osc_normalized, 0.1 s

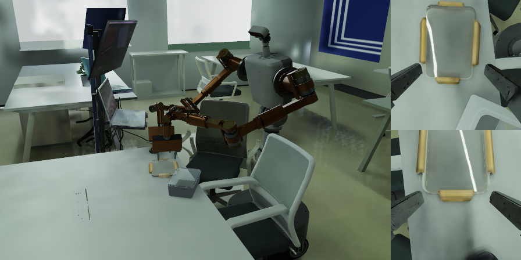R 568 -136 57, 11 49 -86, 98 -20 1, 84. L 590 49 100, -7 -37 -93, -99 16 1, 84. Camera 1032 1743 896, -32 -88 -34, -94 34 0

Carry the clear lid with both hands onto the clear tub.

[0.004, -0.006, -0.079, 0.000, 0.000, 0.000, -0.98, 0.000, 0.000, 0.000, 0.000, 0.000, 0.000, -0.99]
